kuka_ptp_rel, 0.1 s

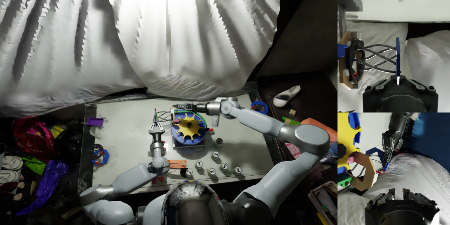R joints -144 -39 85 97 -35 20 24, 541 -24 283, 29 91 -28, -31 37 88, 18. L joints 50 -56 34 -109 149 3 66, 547 87 184, 100 1 -2, -1 100 0, 6. Camera 14 46 1230, 46 -3 -89, -8 -100 0

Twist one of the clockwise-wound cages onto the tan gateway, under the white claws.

R: GRIP(17.6)
L: PTP_REL {A1 0.18, A2 0.11, A3 -0.22, A4 -0.08, A5 0.04, A6 0.04, A7 0.24}
L: GRIP(0.0)
